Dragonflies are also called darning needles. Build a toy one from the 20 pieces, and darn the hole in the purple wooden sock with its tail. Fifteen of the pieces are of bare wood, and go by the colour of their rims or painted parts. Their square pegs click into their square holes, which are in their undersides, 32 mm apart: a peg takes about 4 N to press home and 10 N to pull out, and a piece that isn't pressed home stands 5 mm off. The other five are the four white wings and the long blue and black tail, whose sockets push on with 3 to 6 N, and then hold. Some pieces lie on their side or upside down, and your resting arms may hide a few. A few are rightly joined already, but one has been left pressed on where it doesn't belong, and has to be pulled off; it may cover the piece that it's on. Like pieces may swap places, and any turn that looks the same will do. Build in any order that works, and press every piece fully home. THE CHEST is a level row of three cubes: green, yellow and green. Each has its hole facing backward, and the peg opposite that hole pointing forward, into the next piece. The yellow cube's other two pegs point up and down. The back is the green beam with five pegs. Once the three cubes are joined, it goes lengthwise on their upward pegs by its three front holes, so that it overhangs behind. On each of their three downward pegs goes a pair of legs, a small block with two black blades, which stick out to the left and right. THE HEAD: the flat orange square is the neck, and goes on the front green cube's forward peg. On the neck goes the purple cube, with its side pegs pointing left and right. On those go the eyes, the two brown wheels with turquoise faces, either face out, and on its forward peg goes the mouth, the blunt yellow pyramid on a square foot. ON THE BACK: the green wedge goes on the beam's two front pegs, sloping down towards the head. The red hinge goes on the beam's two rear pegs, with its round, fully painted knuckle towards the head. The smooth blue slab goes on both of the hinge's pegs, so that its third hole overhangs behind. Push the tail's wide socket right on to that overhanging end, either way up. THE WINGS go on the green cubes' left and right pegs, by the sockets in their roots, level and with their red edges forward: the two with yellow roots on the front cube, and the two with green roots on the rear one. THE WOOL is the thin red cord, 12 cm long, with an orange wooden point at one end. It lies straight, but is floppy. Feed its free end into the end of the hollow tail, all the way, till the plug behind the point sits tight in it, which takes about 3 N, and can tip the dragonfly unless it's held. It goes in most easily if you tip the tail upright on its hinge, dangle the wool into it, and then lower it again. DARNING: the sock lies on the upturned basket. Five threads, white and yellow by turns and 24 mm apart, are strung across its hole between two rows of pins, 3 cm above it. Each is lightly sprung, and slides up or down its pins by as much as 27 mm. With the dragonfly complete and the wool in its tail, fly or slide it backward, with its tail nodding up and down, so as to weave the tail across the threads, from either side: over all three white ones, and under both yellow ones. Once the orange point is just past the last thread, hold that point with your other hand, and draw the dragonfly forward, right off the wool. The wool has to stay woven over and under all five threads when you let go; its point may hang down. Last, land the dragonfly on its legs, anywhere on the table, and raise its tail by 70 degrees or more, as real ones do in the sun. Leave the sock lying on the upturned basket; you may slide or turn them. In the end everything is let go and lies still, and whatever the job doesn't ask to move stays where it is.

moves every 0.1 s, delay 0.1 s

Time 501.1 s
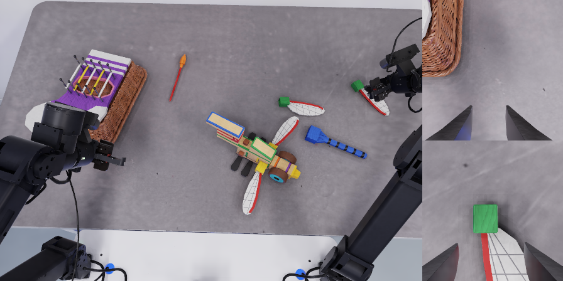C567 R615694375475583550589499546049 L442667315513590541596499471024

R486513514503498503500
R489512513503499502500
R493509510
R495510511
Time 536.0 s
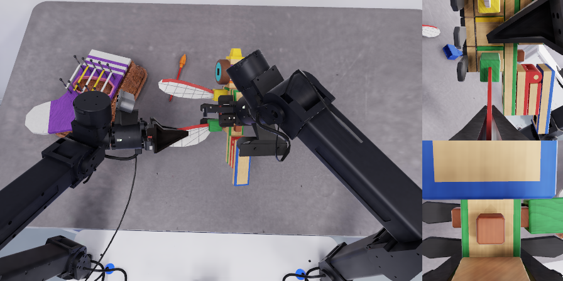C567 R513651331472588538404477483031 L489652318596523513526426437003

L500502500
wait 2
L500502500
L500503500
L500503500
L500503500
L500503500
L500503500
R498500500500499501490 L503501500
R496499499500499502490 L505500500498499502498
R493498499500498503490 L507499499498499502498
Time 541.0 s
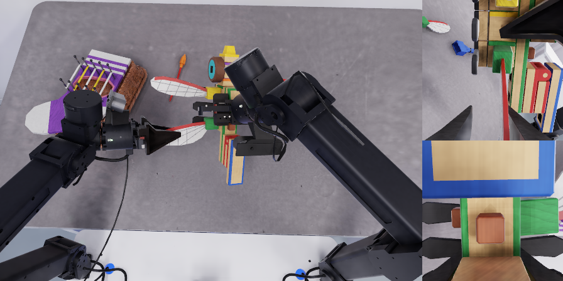C567 R509649330465586539406471481031 L479650317595528515531425442025

R508503503501502496490 L464484489503503498500
R508503503501502496490 L469486489503503498500
R508503503501502496490 L474486489503503498500
R511510500497503495490 L486489492503503498500
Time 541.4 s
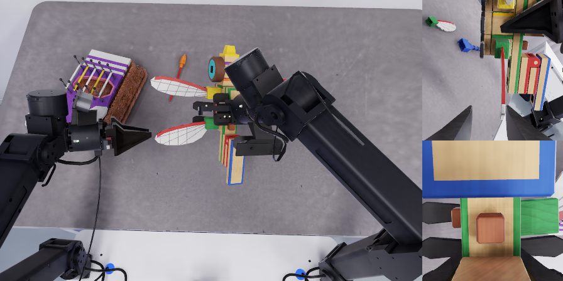C567 R510649331466586539406472481031 L467647316595528516532425442025

R514517496493503495490 L496492494503503498500
R518531491486505493490 L500492497503503498500
R521541487480506492490 L501491499503502497500
R526550483475507490490 L501491499503502497500
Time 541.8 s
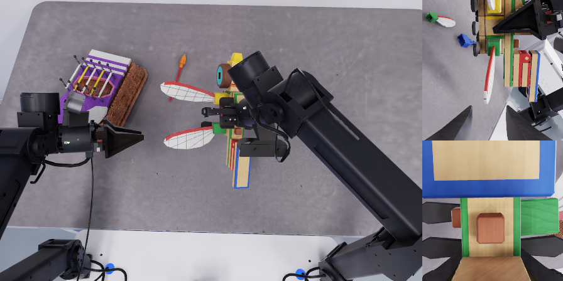C567 R515658329475592529403477490031 L466647315595529514531425442025

R530555479472508490490 L501491499503501497500
R531557477470509489490 L500491499503501497500
R531556476469509489490 L500491499503501497500
R527551477472508491490 L501492499503502497500
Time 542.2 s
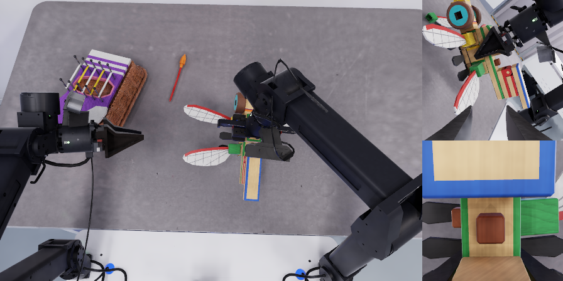C567 R526678323488599498401488507031 L466647315595528514531425441025

R524545478475506492490 L501492498503502497500
R516536482482504494490 L501492498503501497500
R511530484487502496490 L501491499503501497500
R505520488492501498490 L500491499503501497500
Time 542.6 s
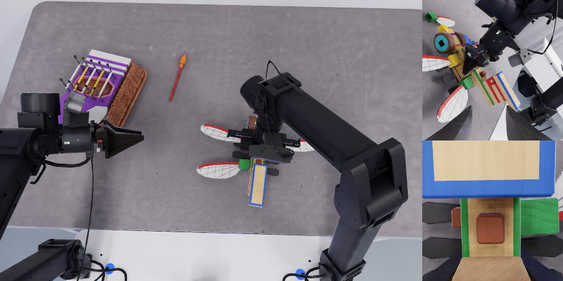C567 R532694319494597478401498515031 L466647314595528514531425441025

R503514491494501499490 L500491499503502497500
R503507492495501499490 L501491499503502497500
R503504491495500499490 L501491499503502497500
R503501490495500499490 L500491499503501497500
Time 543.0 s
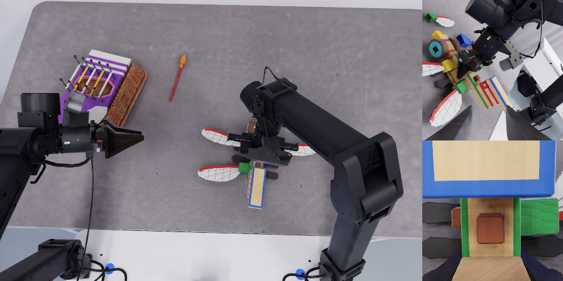C567 R532697320494597478401497515031 L466647314595528514531425441025

R504501489495500499490 L500491499503501497500
R504501489495500499490 L501491499503501497500
R503500490495500499490 L501491499502501497500
R503499491495500499490 L501491499503501498500
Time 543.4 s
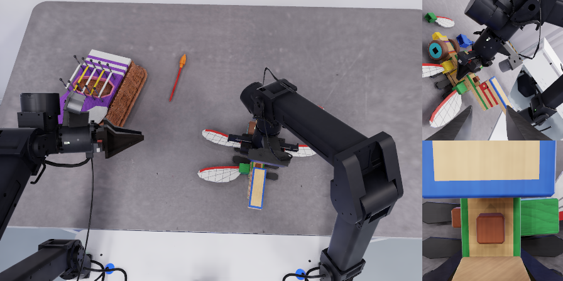C567 R532697319494597477401497515031 L466647314595528514531425441025

R503499491495500499490 L500492499503501498500
R503499491495500499490 L500492499503501498500
R503499490495500499490 L500492499503501498500
R503499490495500499490 L500492500503501498500
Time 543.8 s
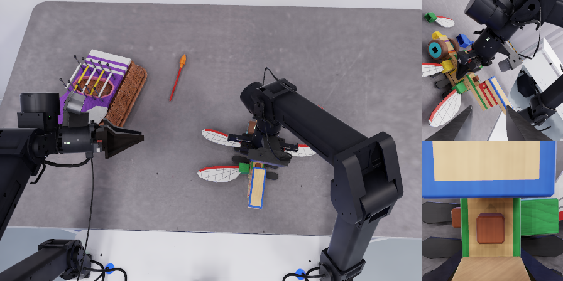C567 R532697319494597477401497516031 L466647314595528514531425441025

R503500492496500499490 L500492500503501498500
R503500493496500499490 L500492500503501498500
R503500493496500499490 L500492500503501497500
R503500493496500499490 L500492500503501497500
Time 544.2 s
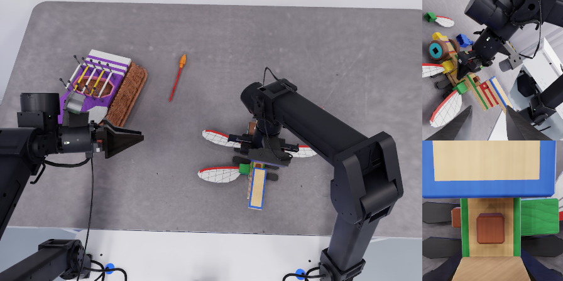C567 R532697319494597476401498516031 L466647314595528514531425441025

R502500493496500499490 L501492500503501497500
R502500493496500499490 L501492499503501497500
R502500494 L501492499503501498500
R501500495 L500491499503501498500
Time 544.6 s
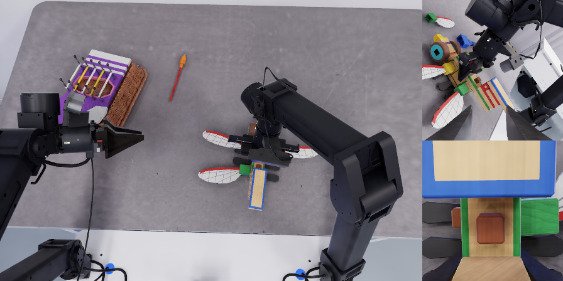C567 R532697318494597475401498516031 L466647314595528514531425441025

R502500495 L500492499502501498500
R502500495 L500492499503501498500
R502500495 L500492500503501498500
R501500495 L500492500503501498500
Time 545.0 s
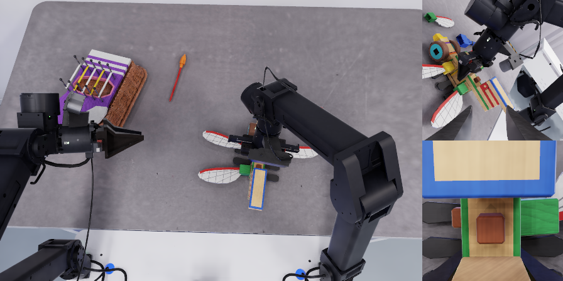C567 R533697318494597475401498516031 L466647314595528514531425441025

R501500495 L500492500503501498500
R501500497 L500493500503501498500
R501501497 L500493500503501498500
R501501497 L500492500503501498500
R501502497 L501492500503501498500
R501502497 L501492499503501497500
R501502497 L500493500503501497500
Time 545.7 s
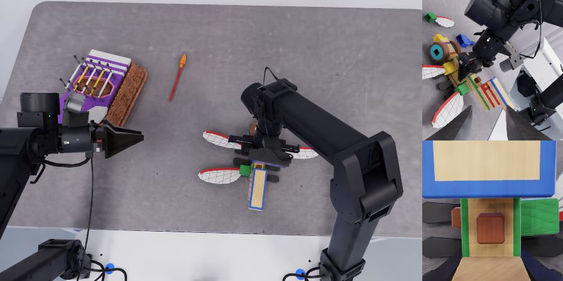C567 R533697318494596474401498516031 L466647314595528514531425441025

R501502498 L500492500503501498500
R501508498 L500492499503501498500
R501509498 L500492499503501498500
R500507499 L500492499503501498500
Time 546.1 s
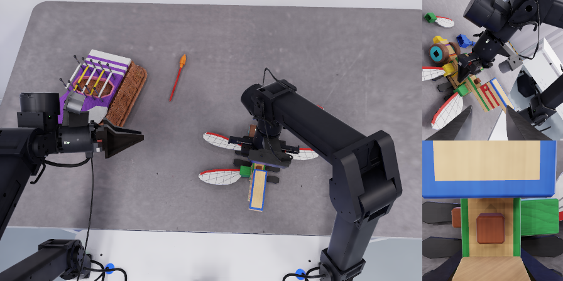C567 R533698317494596473401499516031 L466647314595528514531425441025

R500506499 L501492499503501498500
R500506499 L501492500503501498500
R500506499 L500492500503501498500
R500506499 L500492500503501498500
R500505499 L500492500503501498500
R500500500 L500493500503501497500
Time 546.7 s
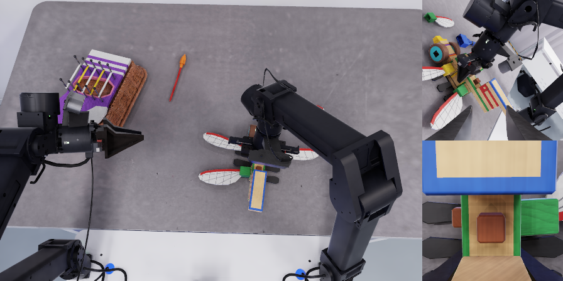C567 R533698317494596474401498516031 L466647314595528514531425441025

L500493500503501497500
L501493499502501498500
L501494499
L500494499
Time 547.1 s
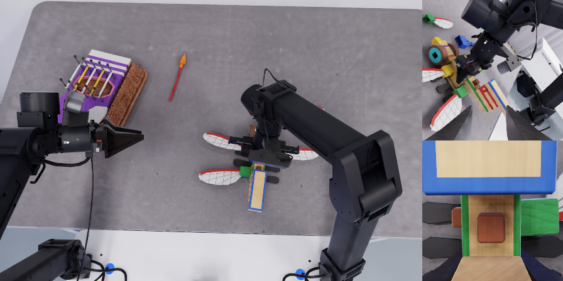C567 R533698317494596473401499516031 L466647314595527514530425441025

L500495499
L500495499
L500495499
L501495499
L501495499502501498500
L500495500
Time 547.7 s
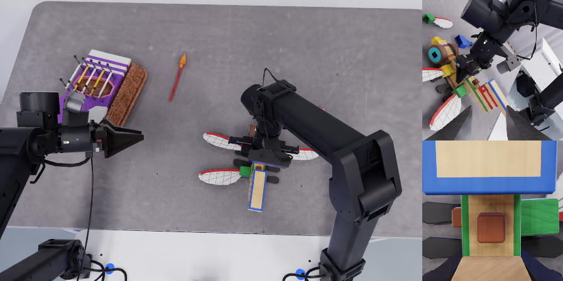C567 R533698317494596473401499516031 L466647314595527514530425441025

L500495500
L500495499
L501495499
L501495499
L500495499
L500494499
L501494499
L501495499
L500495499
L500494499
L500495499
L501495499
L501494499
L500494499
L500495499
L501495499
L501494499
L500494499
R500500500501500500515 L500495499
R500500500501500500515 L501495499
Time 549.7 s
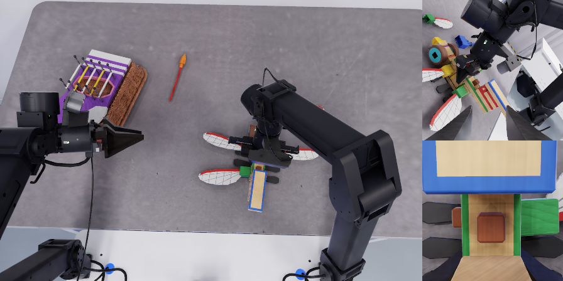C567 R533698317494596473401499516034 L466647314595527514530425441025

R500499501501500500511 L501494499
R499498503 L500494499
R499498502 L500495499
R499498502 L500495499
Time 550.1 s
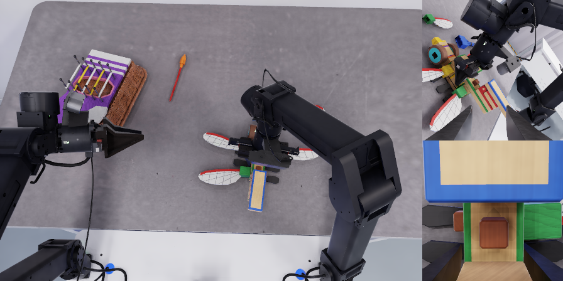C567 R533699317495596472401499516045 L466647314595527514530425441025

R500498503 L501495499
R500491505 L501494499
R500484507 L500494499
R502475508 L500495499
R503471508 L501495499
R504469508 L501494499
